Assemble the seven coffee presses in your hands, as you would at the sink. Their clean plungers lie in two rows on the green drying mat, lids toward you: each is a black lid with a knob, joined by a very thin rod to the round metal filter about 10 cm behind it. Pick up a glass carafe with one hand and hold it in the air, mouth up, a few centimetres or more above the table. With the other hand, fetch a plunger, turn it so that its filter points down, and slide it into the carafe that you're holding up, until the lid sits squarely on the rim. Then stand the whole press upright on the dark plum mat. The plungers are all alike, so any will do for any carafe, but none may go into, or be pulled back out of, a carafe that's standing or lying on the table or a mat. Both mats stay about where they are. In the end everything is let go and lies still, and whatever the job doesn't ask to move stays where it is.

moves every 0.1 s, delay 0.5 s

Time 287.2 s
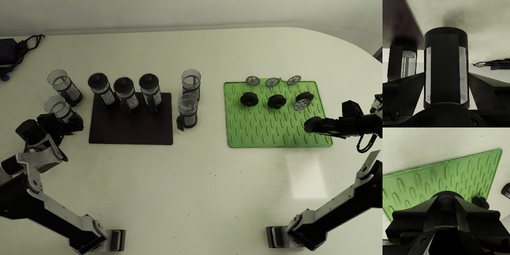C565 R598689331453585523413450505026 L382696351492545589400501491069

R442462497487510508490 L560492482502512501490
R441463497486510508490 L561492481502513501490
R442463497486510507490 L561493481502514500490
R441463497487509507490 L561493481502514500490
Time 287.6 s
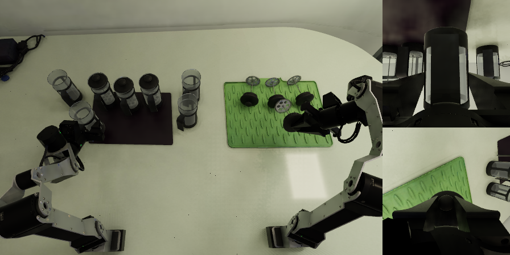C565 R571674328445583509423446535026 L408694344510545589401501510069

R441462496487509507490 L560493481502514500490
R441462495486508507490 L561493480502514500490
R441463495485508507490 L561493480502514500490
R441467496483507507490 L561493479502514500490
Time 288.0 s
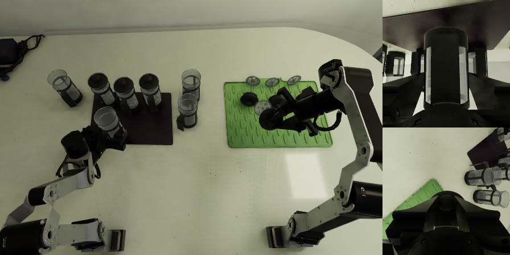C565 R548662325438578500437450560026 L431693337523545586403501526069

R440470496482506508490 L561493479502514499490
R438475496481504507490 L560493480502514499490
R437479495480503507490 L559492482503513499490
R440487495481501507490 L549492485503511499490
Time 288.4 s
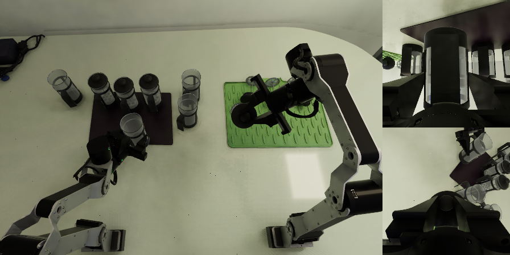C565 R527650323431572493450460576026 L450692331536545582408501540069

R445494496483500506490 L539493488502509498490
R461499498488500504490 L524494494501505498490
R475500499493500503490 L516494497502503499490
R490498501497500502490 L508494500
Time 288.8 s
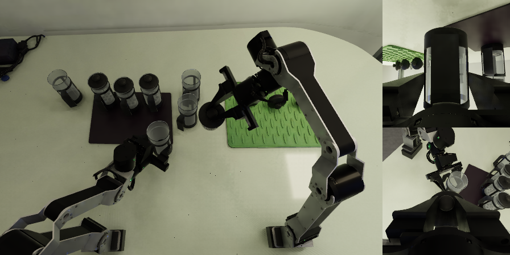C565 R500639319423560478462485591026 L475691323550545574417500556069

R497497501 L504495501
R499497501 L502495502
R500498500 L502495502
R500498500 L502494502
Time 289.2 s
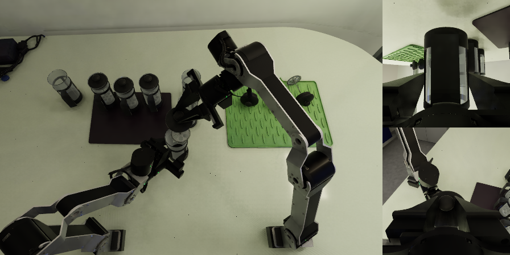C565 R484638316420551467463501593026 L485691320557544569423500563069

R500498500 L502494502
L501495502
L501496501
L500497501
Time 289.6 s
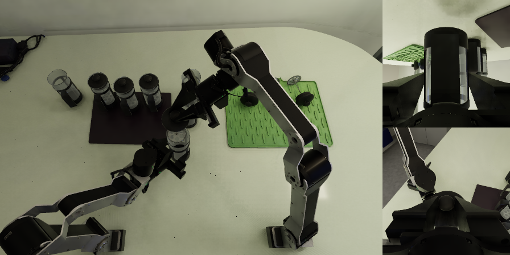C565 R483638317420550467462501593026 L486691319557545569423500564069

L500498501
hold
hold
hold
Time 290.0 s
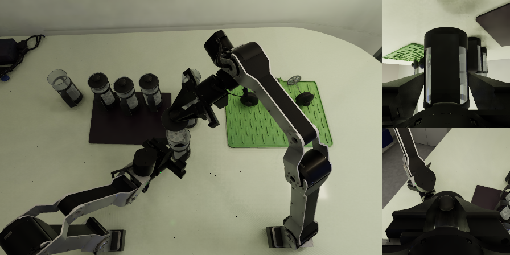C565 R483637317420550467462501593026 L486690320557544569423500564069

hold
R504502499
R509504498
R508509499
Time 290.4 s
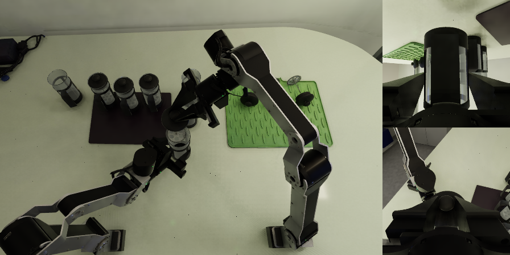C565 R483637317420550467462501593026 L486690320557543570423500564069

R504512500
R501514499
R501514499
R501514499
R501515499
R501510498
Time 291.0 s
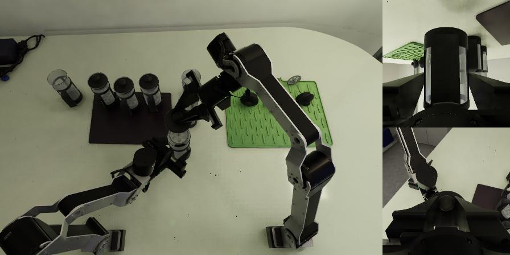C565 R485640317420550467462501592026 L486690320557543570423500564069

R501504498
hold
hold
hold
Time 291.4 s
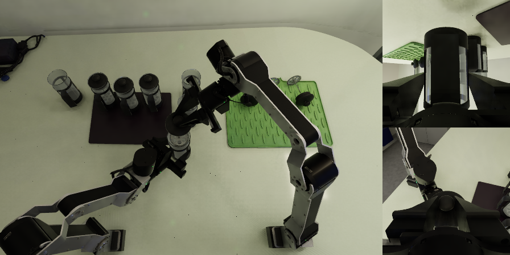C565 R485646317420550467462501592026 L486690320557543570423500564069

hold
hold
hold
hold
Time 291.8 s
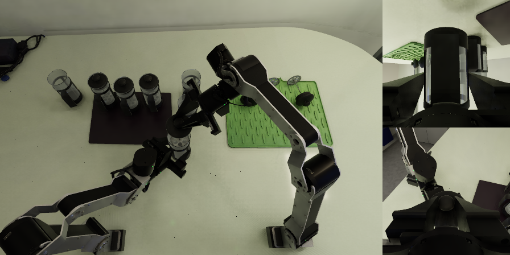C565 R485647316420550466462501592026 L486690320557543570423500564069

hold
R499511501499500499490
R497521501499500498490
R497535501497500497490
R497544500497500496490
R498544500497500497490
R499538499497500498490
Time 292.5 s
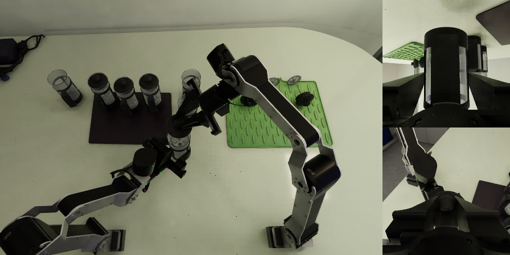C565 R485647316420550467462501592026 L486690320557543570423500564069

R500528499
R500520498
R499512499
R499508499
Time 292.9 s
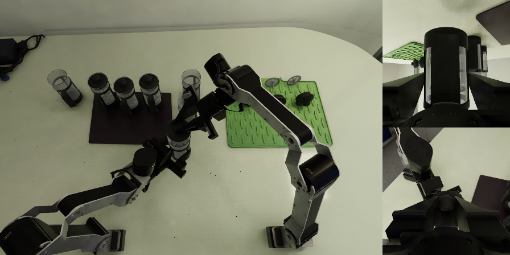C565 R484658317421551467462502593026 L486690320557543570423500564069

R499505499499500499522
R499503499499500499522
R504497501500500499519
R509492503
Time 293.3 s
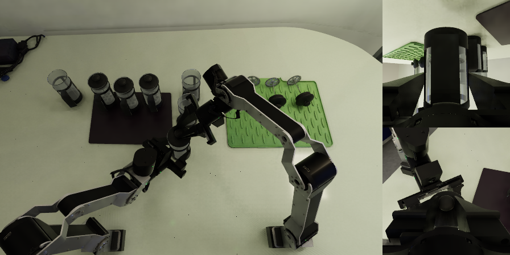C565 R484668317421551466462504593026 L486690320557543570423500564069

R520488510503500498500
R528486516506500497500
R537498523515498492500 L494501505500497500490
R542511526522496489500 L488501510500494500490
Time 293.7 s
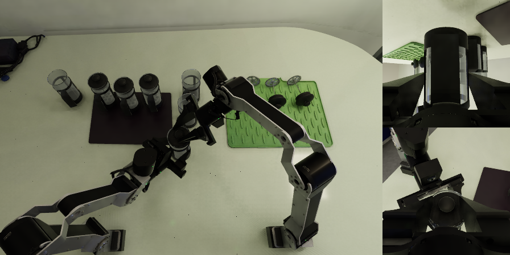C565 R484668317421551466462504593047 L486690320557543570423500564069

R545520528524495487500 L472503523499486500490
R546523528525494486500 L460506533499479500490
R545526527525493485500 L451507541500475500490
R545528527524493484500 L449507543500475500490
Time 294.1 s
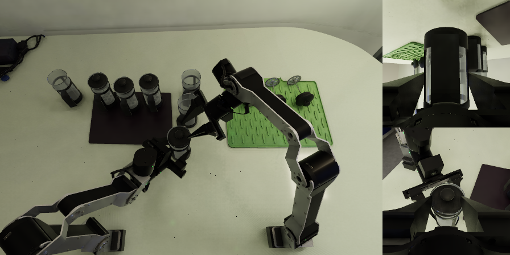C565 R494665322425558470460496592047 L486690320557543570423500563069

R546528526523492484500 L447508544499474500490
R546528526523492484500 L447509543499474500490
R546529526523492483500 L452511542500476500490
R545529525523492483500 L457513540500478500490
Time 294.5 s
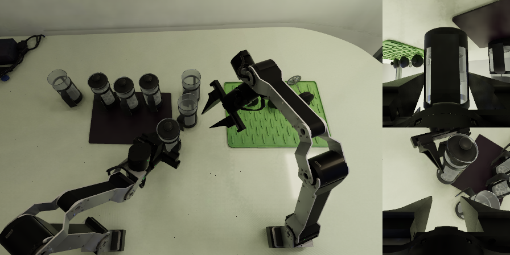C565 R509672333437576486450474583047 L475691329542543580412500547069

R545529525522492483500 L472519528499485500490
R547529524522492482500 L484522518499492500490
R543528522519493483500 L494522507499497501490
R540526519517494485500 L496518502
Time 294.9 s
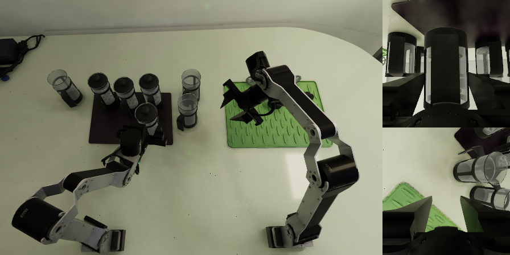C565 R528683347458590514432459560047 L453693346510542590401500511069

R528520513512496489500 L498512500
R520516506506498492500 L498507499
R509510502502499496500 L498504499499499500514
R505507500 L498503498499499500514
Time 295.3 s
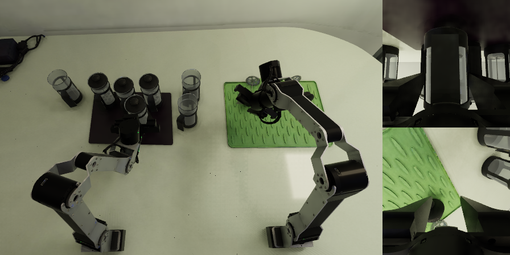C565 R545693358475588540416460537047 L446699354498542591400500497069

R503505499 L498503498499499500513
R503504499 L498505498
R503504499 L498505497
R503503499 L498505497
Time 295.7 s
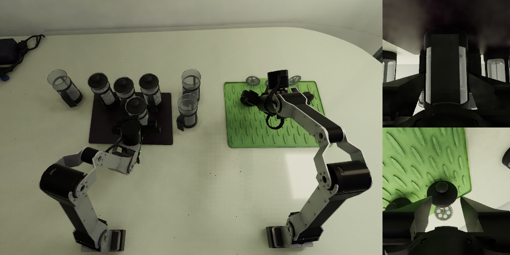C565 R552697363481585550411464528047 L446701354497542591400500497069

R502503499 L499504498
R501502500 L499503499
L499502499
hold
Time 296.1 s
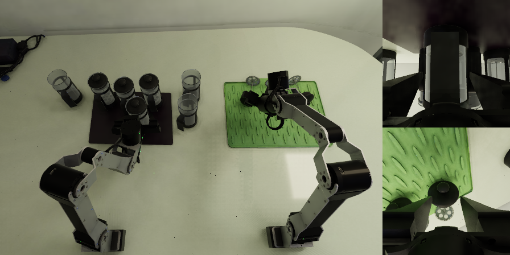C565 R553697363482584550411464528047 L446701355497541591400500497082

hold
hold
L500496494
L500491488
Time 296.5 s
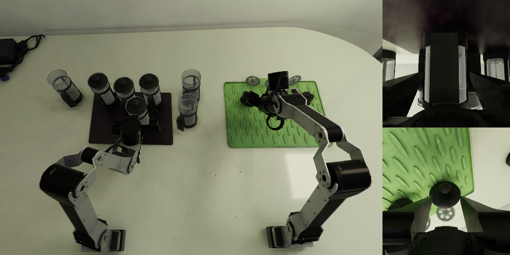C565 R553698363482585550411465528047 L445701354497542591400500496082

L500476475501501499500
L502464466502502498500
L493459467504501496500
L484459472505501494500
L464473482504499496500
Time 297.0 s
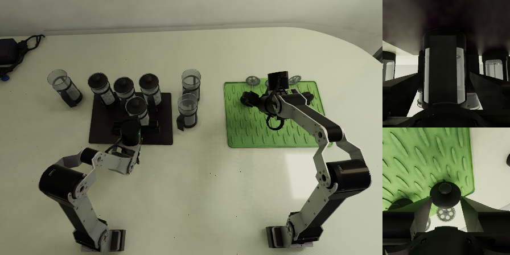C565 R553698363483585550411465528047 L445701353496543590400500496082

L447483490503496498500
L433496507501491501506
L427503521499488502506
L427507533499487502500
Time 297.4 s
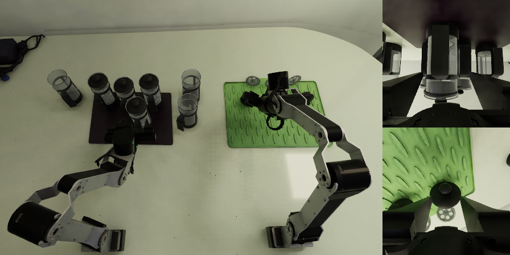C565 R553698363483585550411465528047 L442690341499542591400503497082

L428508538499488501500
L431511541499489502500
L431512542499489502500
L437512542499490502500
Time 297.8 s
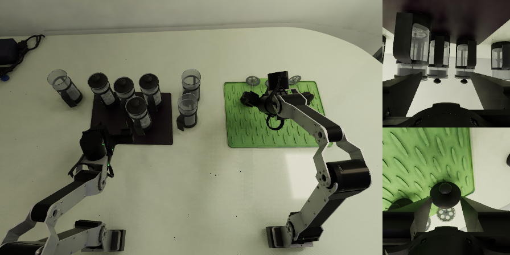C565 R553698363483585550411465528047 L420687341492541591401504489087

L441512541499491502500
L458510531499494502500
L472507522500496501500
L488504512
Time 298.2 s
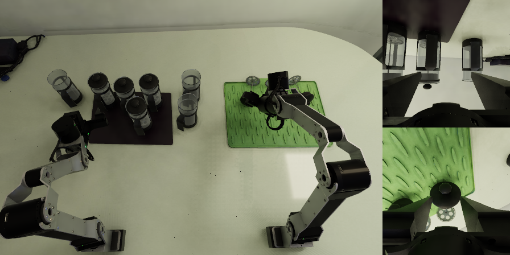C565 R553698363483585550411465528047 L397689352479542588403502476087

L496501506
L499500502
L500499502
hold
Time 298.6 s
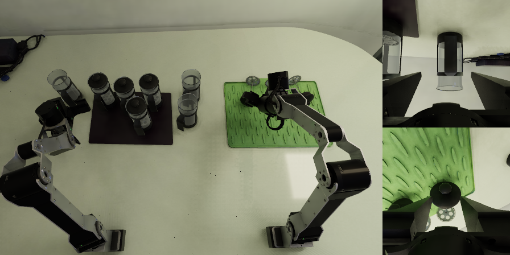C565 R553698363483585550411465528047 L377693365469542585406500465087

L500499502
L500499501
hold
hold
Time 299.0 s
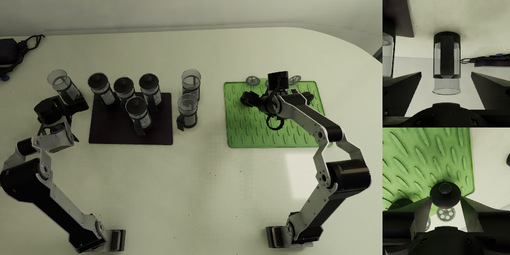C565 R553698363483585550411465528047 L376694366468542585406500465087

R499504502 L498503507
R499509505 L495506513
R497519511 L491513526
R495526516 L488519536
R494525514 L488520537
R494520511 L489520533
R494512508 L492514523
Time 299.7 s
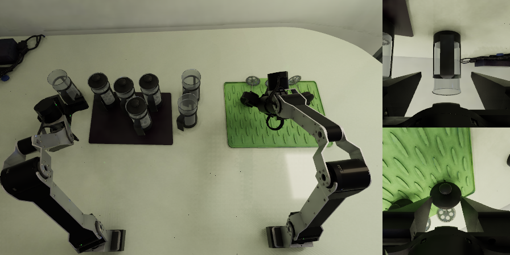C565 R553699363483585550411465528047 L375694368468542585406500465087

R495508507 L495509516
R496504504 L498505508
R496502503 L500502504
R496500501500500500460 L501501501499500500460
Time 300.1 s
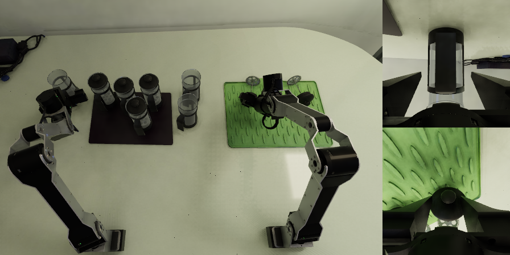C565 R552709368483585549410466528047 L370700381468542585406500465087

R497499501500500500460 L501501501499500500460
R497499501500500501466 L502500500500500500460
R497499501501500501475 L501500500500500500460
R498499500501500500475 L501491500500500500460
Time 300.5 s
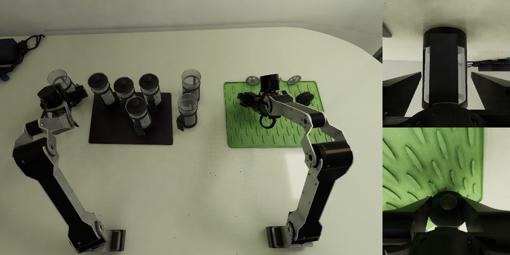C565 R552711370483585549410466528047 L368702385468542585406500465087

R498499500500499500475 L501482500500500500460
L506462495500504500490
L511440492501507501490
L519420488504511501490
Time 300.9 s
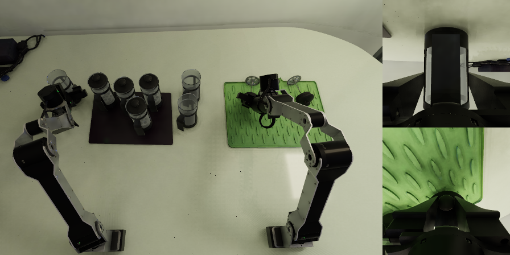C565 R552711370483585550410466529026 L368703385468542585407500464069

L526413485505512501490
L535418483505511501490
L542424483504511501490
L556434482504512501490
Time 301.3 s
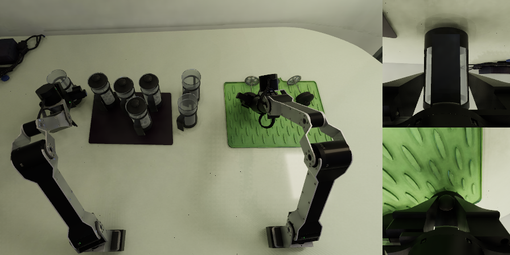C565 R551711370483585550410466528026 L370699383471547583406500467069

L562440482504512501490
R500492500 L568453479504513501490
R500483500 L571465476503513501490
R490465494497502505490 L574478473503513501490
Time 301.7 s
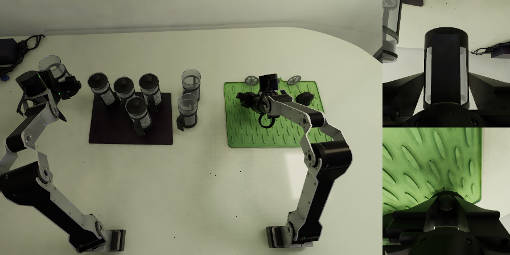C565 R551711370483585550410466528026 L380673378483546587402501481069

R480451489493504509490 L575486472502513500490
R469443483489506513490 L575491471502513499490
R462441479487506515490 L574494470502513499490
R460443476486506515490 L573498469503513499490
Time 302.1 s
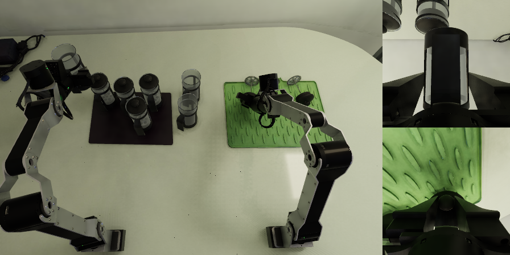C565 R551710369483586548410466529026 L404656372497545589400500497069

R460444475485507515490 L573501467503514499490
R460445474484507516490 L568511464502515499490
R460445473484507516490 L564519461502515499490
R460446473484507515490 L554531458501515500490
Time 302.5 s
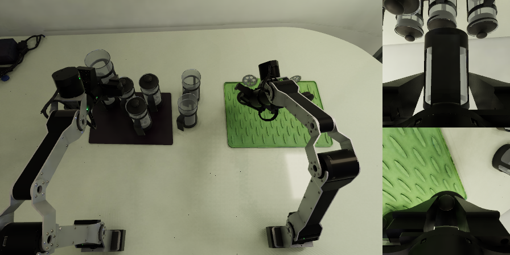C565 R541692361472590534419459542026 L435654361514545588401500515069

R459447472483506515490 L548540456501516500490
R458449473483506515490 L538547454500515500490
R459452473482506514490 L533550451500515500490
R458454471481505514490 L527548451500514499490
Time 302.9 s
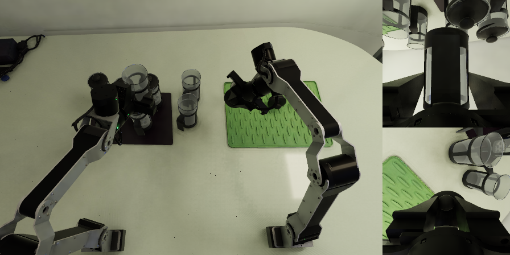C565 R526672349455588515435456561026 L461659350529543585405500533069

R458455470480505514490 L523546453500514499490
R455464468477504514490 L515535465499510500490
R453472467475502513490 L509524475499507500490
R458488470476499510490 L505508489501504500490
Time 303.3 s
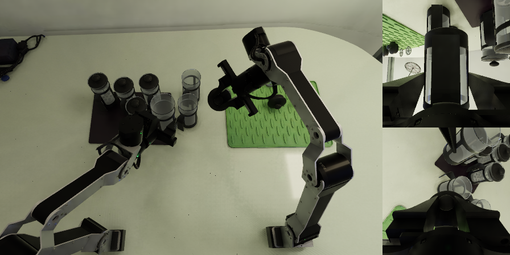C565 R510652337438579498450463578026 L477675333546543578414500551069

R464499474478498507490 L503501496
R477505484485498504490 L502497499
R486507490491498501490 L502496500
R494505497496500500490 L502496500
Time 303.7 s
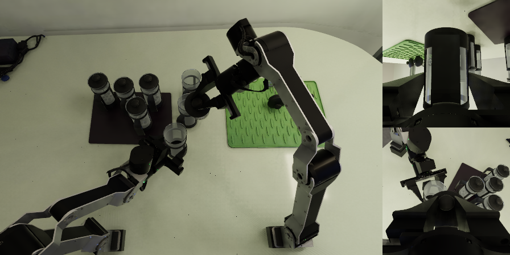C565 R492637323424561479461483590026 L484689320555544571421500562069

R498503499 L502496500
R500502499 L502497500
L501498500
R500499498
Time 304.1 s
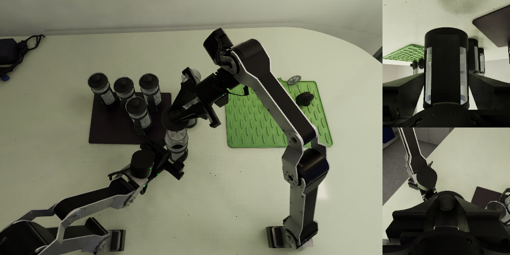C565 R483636316421550465459499591026 L484690319556544570422499563069

hold
hold
hold
hold
